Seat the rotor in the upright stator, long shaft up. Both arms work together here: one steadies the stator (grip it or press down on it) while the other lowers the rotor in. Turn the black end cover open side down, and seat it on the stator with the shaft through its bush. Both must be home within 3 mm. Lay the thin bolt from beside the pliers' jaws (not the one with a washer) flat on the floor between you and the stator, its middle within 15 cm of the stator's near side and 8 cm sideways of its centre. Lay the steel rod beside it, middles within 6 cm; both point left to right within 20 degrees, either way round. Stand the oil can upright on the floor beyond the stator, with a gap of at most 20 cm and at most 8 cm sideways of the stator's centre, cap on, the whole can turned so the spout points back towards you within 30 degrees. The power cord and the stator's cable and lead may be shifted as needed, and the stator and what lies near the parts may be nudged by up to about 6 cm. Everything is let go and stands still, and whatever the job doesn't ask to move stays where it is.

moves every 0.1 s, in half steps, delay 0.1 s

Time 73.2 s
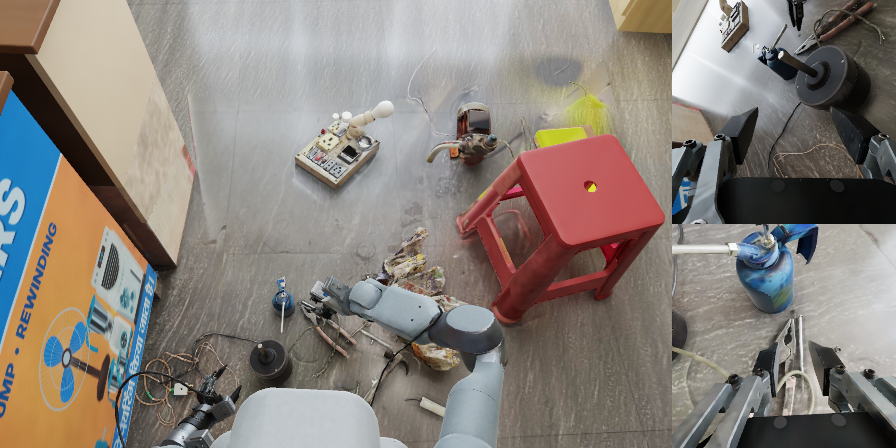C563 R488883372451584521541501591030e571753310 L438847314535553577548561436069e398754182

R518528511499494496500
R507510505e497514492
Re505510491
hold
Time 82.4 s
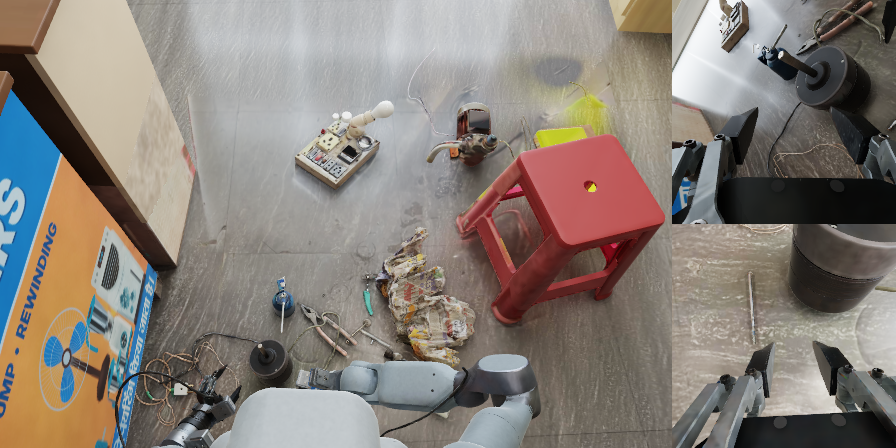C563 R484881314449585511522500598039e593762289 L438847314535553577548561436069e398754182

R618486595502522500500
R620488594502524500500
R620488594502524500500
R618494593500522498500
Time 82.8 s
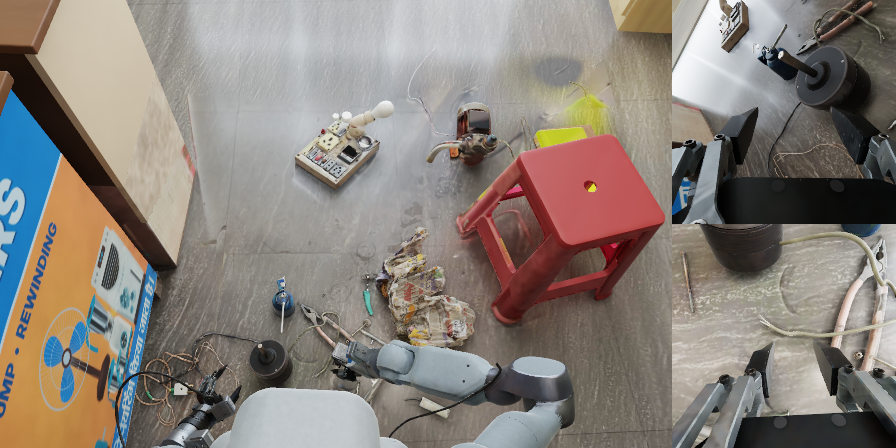C563 R508879331451585519537500593039e603754285 L438847314535553577548561436069e398754182

R616498595500520498500
R599520590502516500500e508502487
R588540581502512498500e491520493
R559548551500508498500
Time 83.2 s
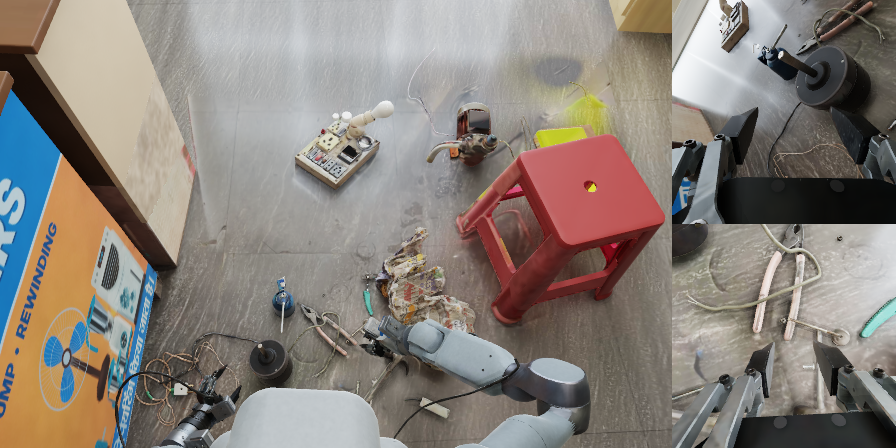C563 R527882348453585524547501588039e606752284 L438847314535553577548561436069e398754182

R537540539
R517524518
R511510508
R504502501
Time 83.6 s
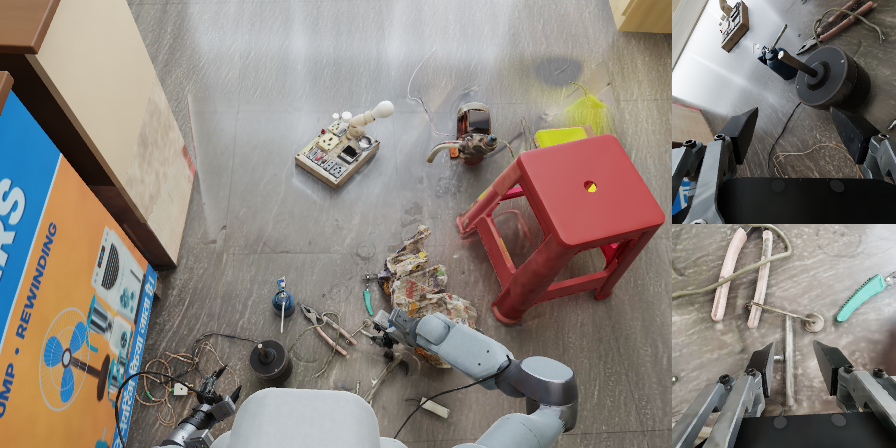C563 R531887353454585525548500588039e603755285 L438847314535553577548561436069e398754182

hold
hold
R504504497500500500482
R507508493500500500482
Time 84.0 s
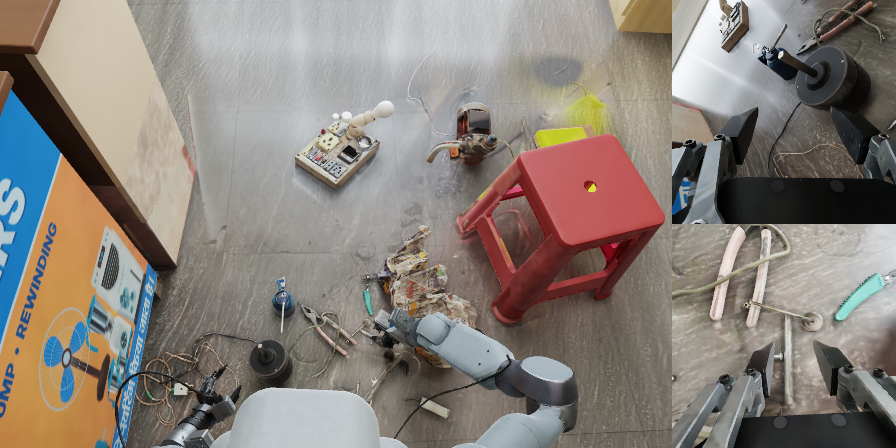C563 R531887353454585525548500588034e603755284 L438847314535553577548561436069e398754182

R514514488500502500488
R522520482500504500500
R523524482500506498500
R522524484
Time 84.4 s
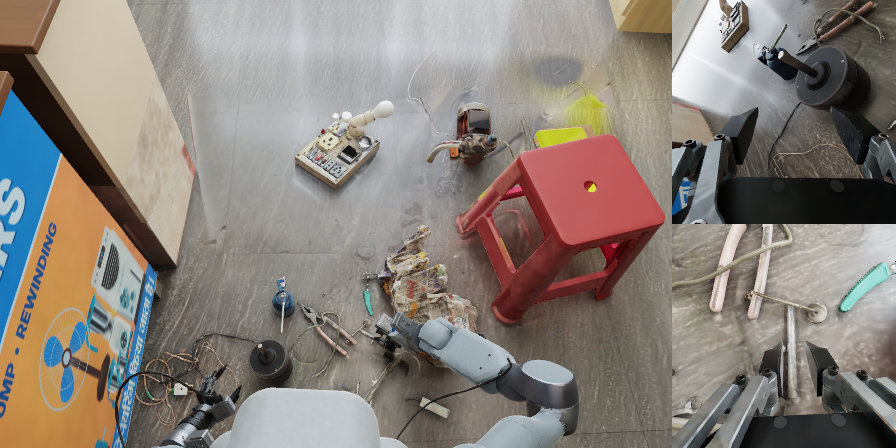C563 R534890350454585526550500587023e604756283 L438847314535553577548561436069e398754182

R513522490
R509522494
R502518498
R502514500
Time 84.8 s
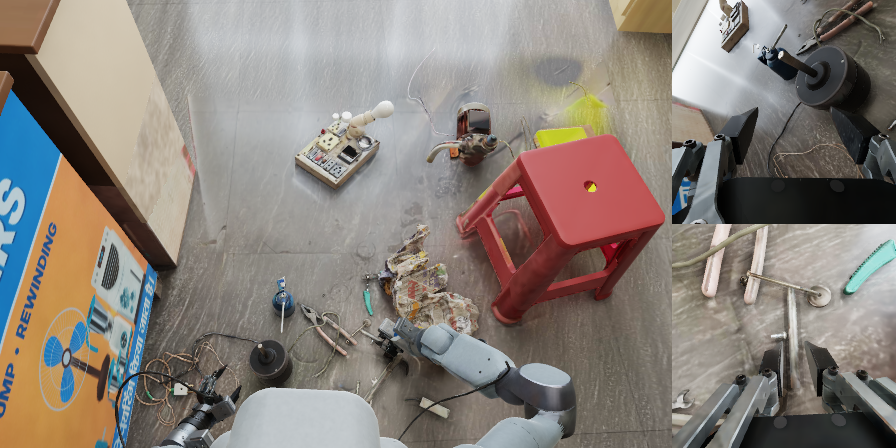C563 R535894349455585527551500586023e603758282 L438847314535553577548561436069e398754182

R504508499500502500477
R504504497500500500477
R502500500500500500487
R502500500500500500492
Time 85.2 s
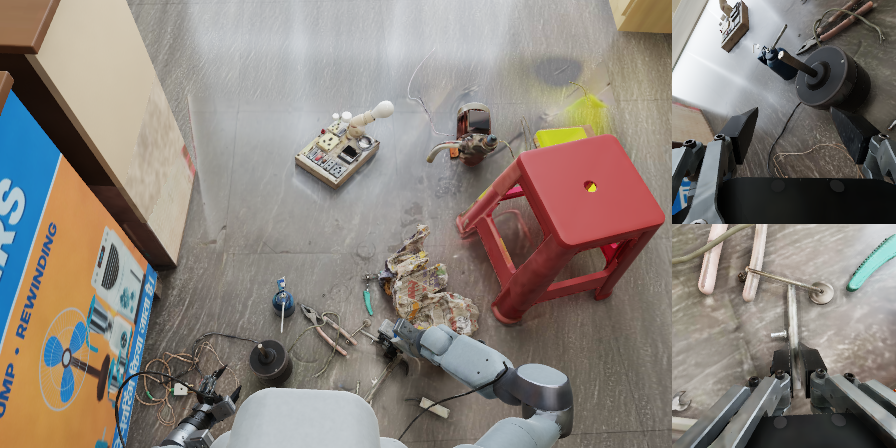C563 R535895349455585527551500586009e602758282 L438847314535553577548561436069e398754182

R502500500500500500492
R502500502500500500492
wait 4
R506498497497500494492
R507494495494500491492
R509480493491500483492
R511470492486500478492
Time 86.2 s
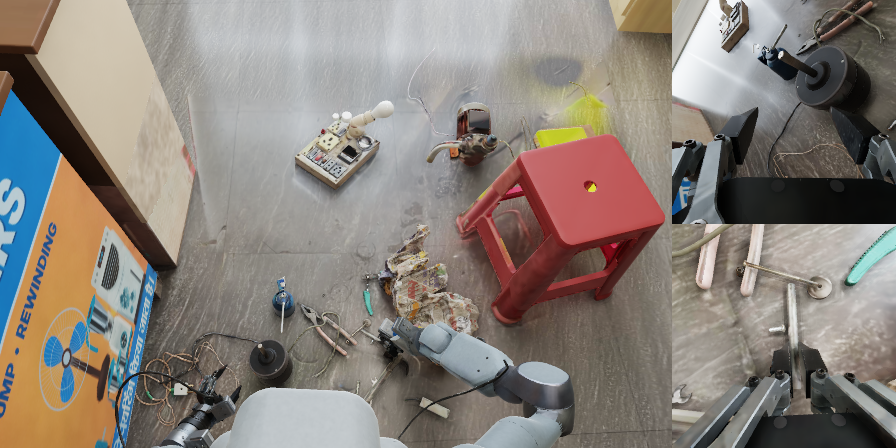C563 R538894347462590523551500586009e603756283 L438847314535553577548561436069e398754182

R499442492490498485492
R491420491495498493492
R467430469500492500492
R436444451503486506492
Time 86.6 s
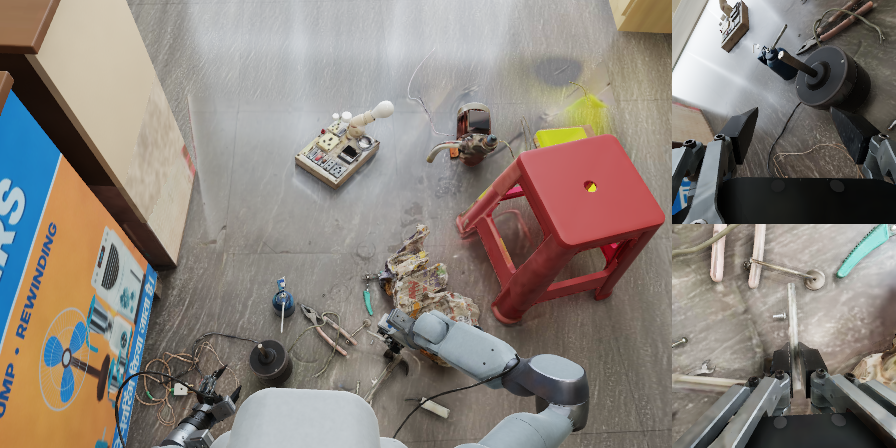C563 R539881345469593518550499587009e607750284 L438847314535553577548561436069e398754182

R409470421501480508491
R397488409502478510491
R388498394502478512492
R386498394502476512492
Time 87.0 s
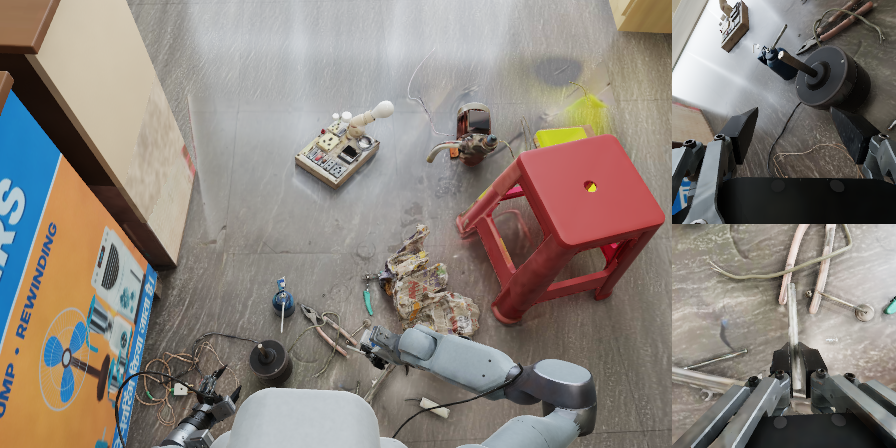C563 R520878329462591516537500593009e608750282 L438847314535553577548561436069e398754182

R386498394502476512492
R387496400502476512492
R390498396500476510492
R391496400502478510492
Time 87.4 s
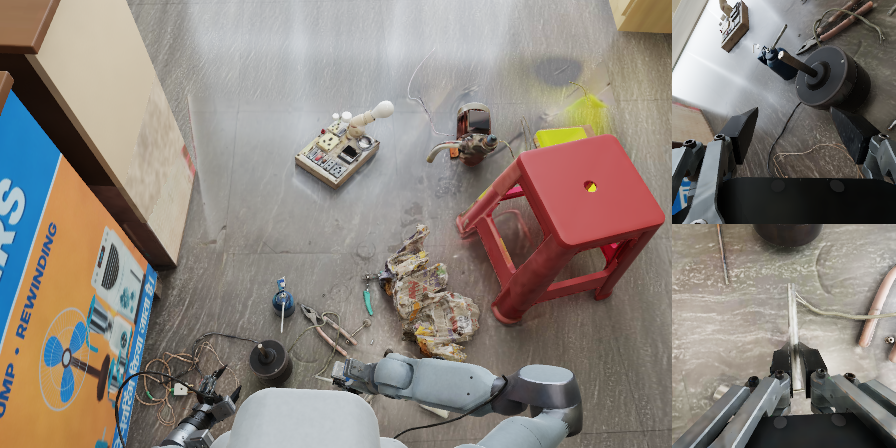C563 R499878309454588510521500598009e603757283 L438847314535553577548561436069e398754182

R394504405502480510492
R397510413501482508492
R404528442501488506492
R412546465499494504492
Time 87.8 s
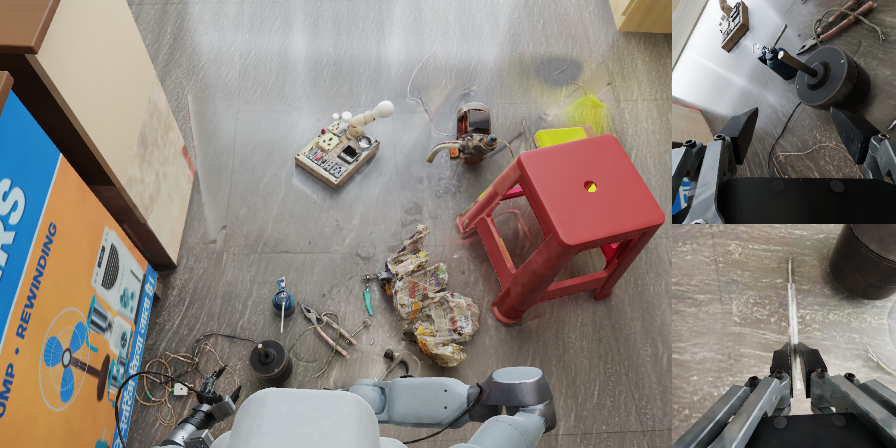C563 R477881293448585505509500600009e592766284 L438847314535553577548561436069e398754182

R425556486
R434558492
R457548499
R478536499
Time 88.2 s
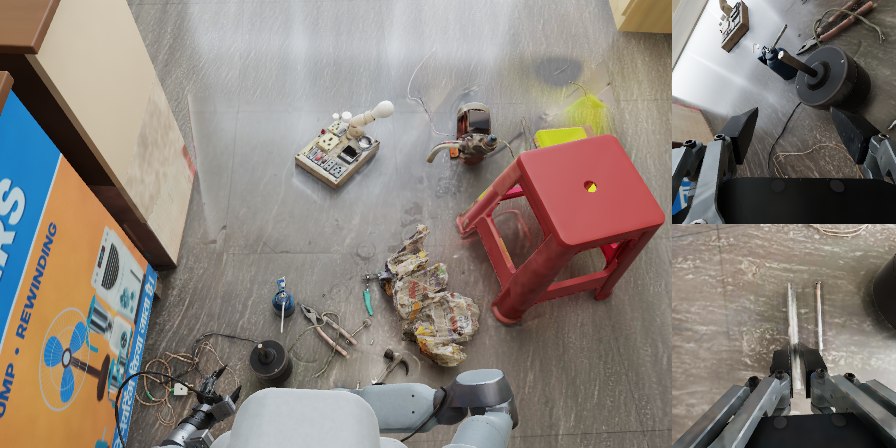C563 R464891290447585504508501600009e579775285 L438847314535553577548561436069e398754182

R492522503e479504507
R494512499e485500510
R498504502502500500514
R500502502502500498514
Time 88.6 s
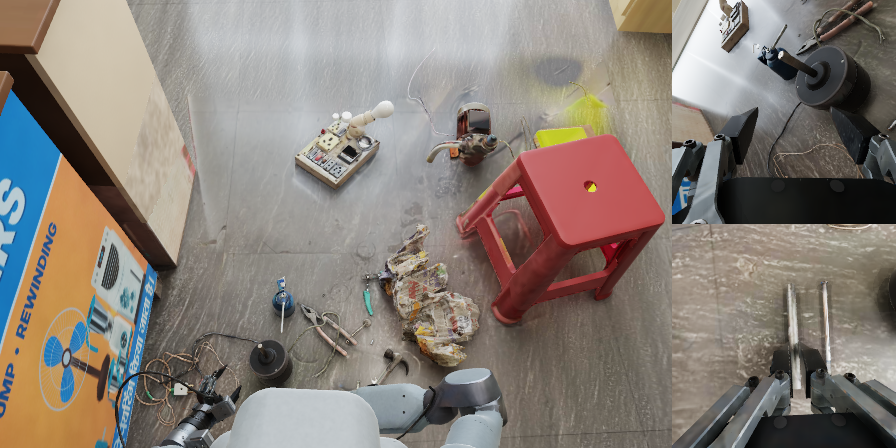C563 R463895291447585504508500600010e576776286 L438847314535553577548561436069e398754182

R500500500500500500511
hold
hold
hold
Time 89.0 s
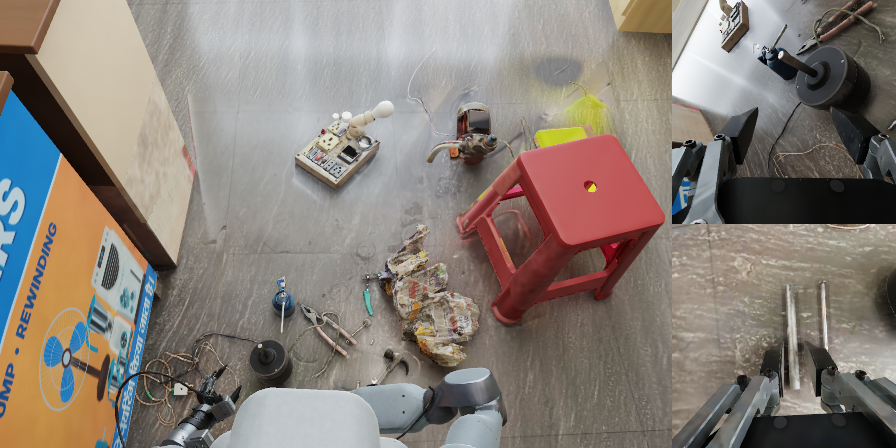C563 R463894291447585505508500600021e576776286 L438847314535553577548561436069e398754182

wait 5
R498490500
R498482500
R505458505502504502540
R512440510503508504540
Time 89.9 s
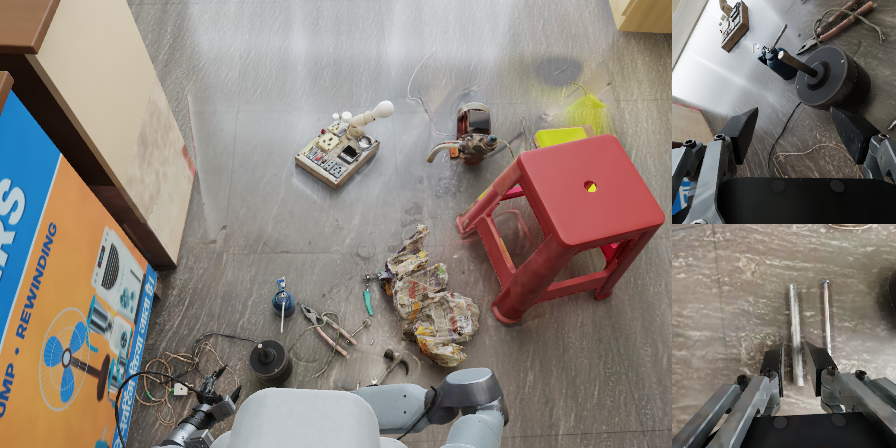C563 R464891290448585505510500600032e580775285 L438847314535553577548561436069e398754182

R530426513503518508537
R544418519504528512519
R557416515502534514508
R557412515505534517500e589458445
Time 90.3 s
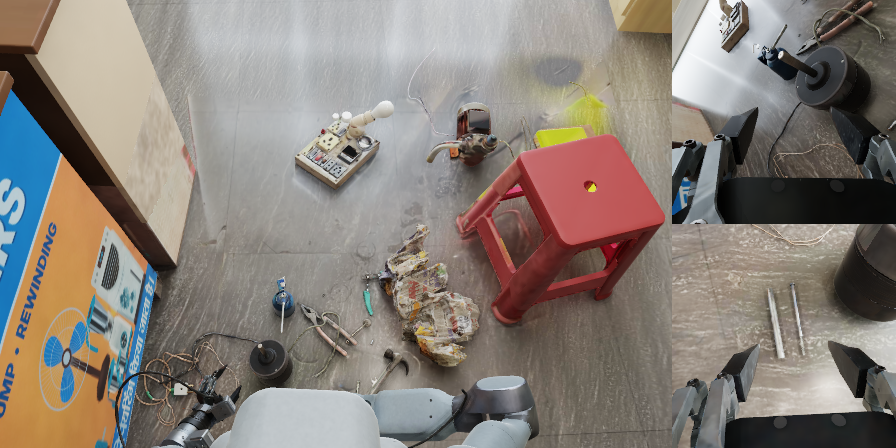C563 R475877295445582517528499596069e594769278 L438847314535553577548561436069e398754182

R557418517504534515500e579456447
R555424514502532514500
R536442509502522512500
R521460507503514508500
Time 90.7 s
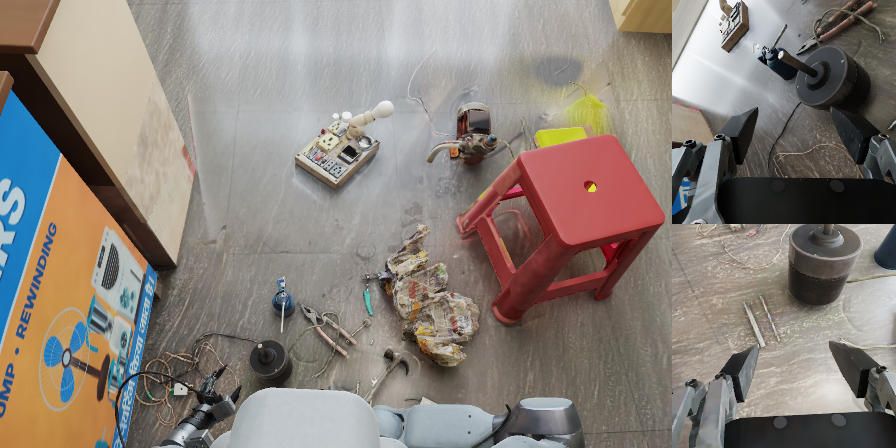C563 R487863298443576532549500587069e607762269 L438847314535553577548561436069e398754182

R507478505503506504500
R500490500
R496496503
R496496503
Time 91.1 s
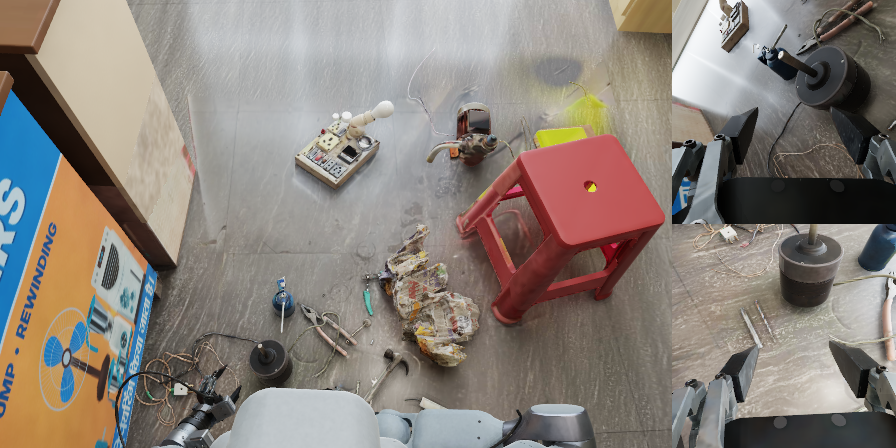C563 R488861298443575534551500586069e610760266 L438847314535553577548561436069e398754182

R496496503
R496496503
hold
hold
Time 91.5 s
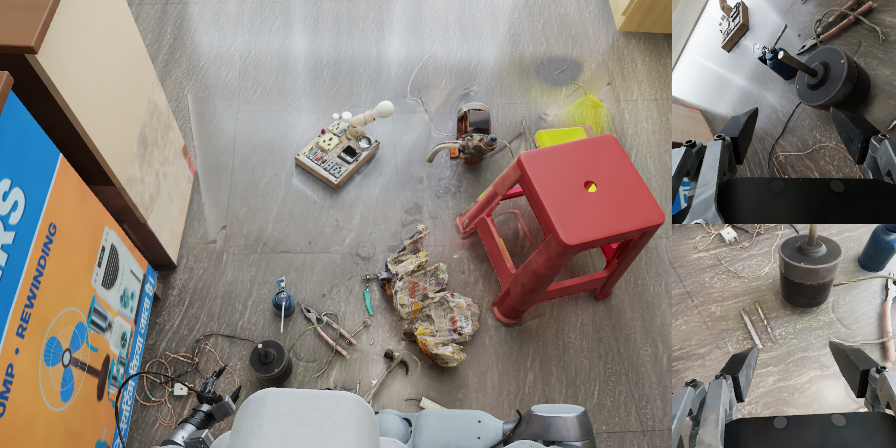C563 R488861298443575534551500586069e610760266 L438847314535553577548561436069e398754182

hold
hold
hold
hold
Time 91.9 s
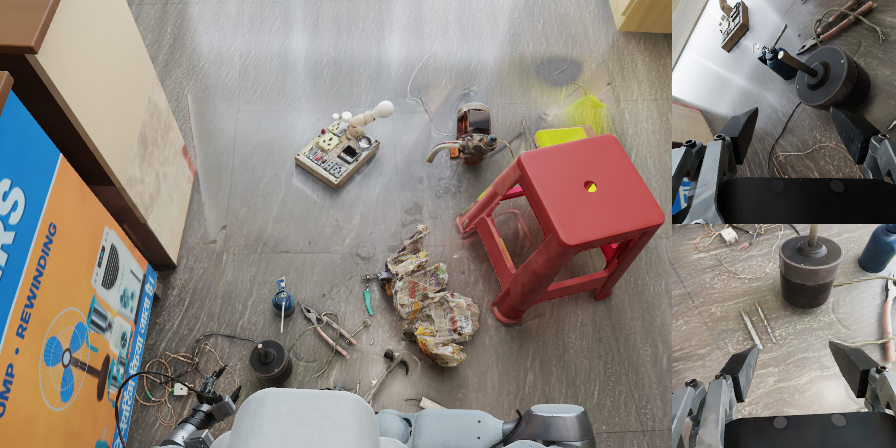C563 R488861298443574534551500586069e610760266 L438847314535553577548561436069e398754182

hold
hold
hold
hold
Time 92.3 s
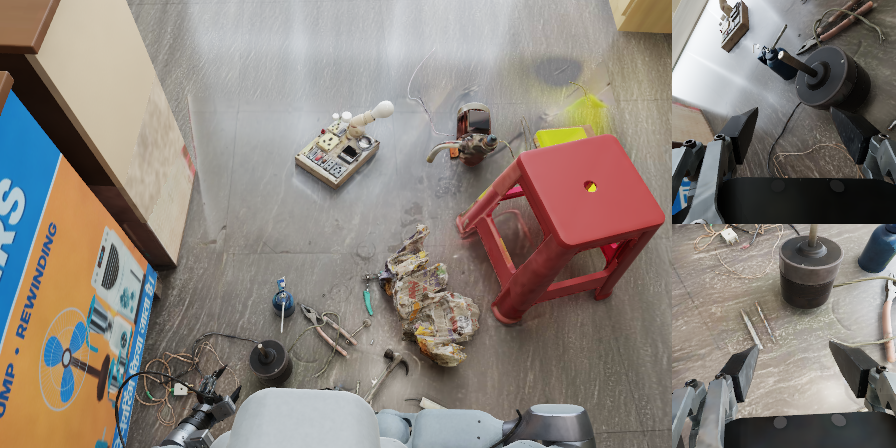C563 R488861298443574534551500586069e610760266 L438847314535553577548561436069e398754182

done
